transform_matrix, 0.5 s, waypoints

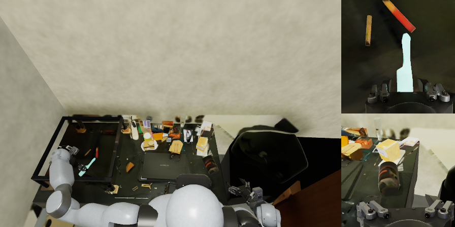R 291 -328 163, 77 22 -60, 25 -97 -3, 90. L 419 689 11, 16 -8 -98, -44 -90 0, 54. Camera -99 58 1276, 64 0 -77, 1 -100 0
right matrix: 0.590 0.254 0.766 0.291 0.131 -0.967 0.219 -0.328 0.796 -0.029 -0.604 0.163; gripper: 0.090
left matrix: 0.884 -0.439 0.163 0.419 -0.432 -0.899 -0.079 0.689 0.181 0.000 -0.983 0.011; gripper: 0.054

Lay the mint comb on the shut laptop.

left matrix: 0.884 -0.439 0.162 0.418 -0.432 -0.898 -0.076 0.689 0.179 -0.003 -0.984 0.010; gripper: 0.017
